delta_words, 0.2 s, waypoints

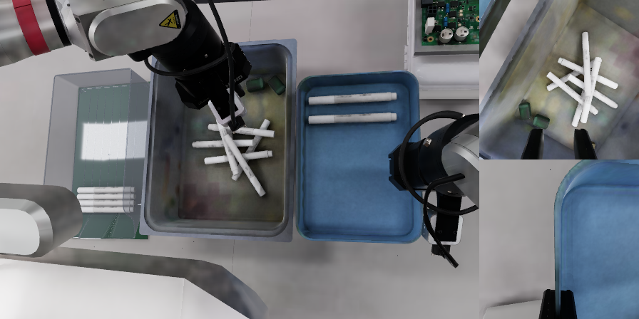R 91 701 80, -23 97 0, -97 -23 2, 2. L -201 677 216, 15 96 -24, -86 1 -50, 26. Camera 856, -26 96 15, 97 26 0

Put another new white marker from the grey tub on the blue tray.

R left 1 tipaway 0 close 2 L left 54 down 37 away 11 cw 12 open 1
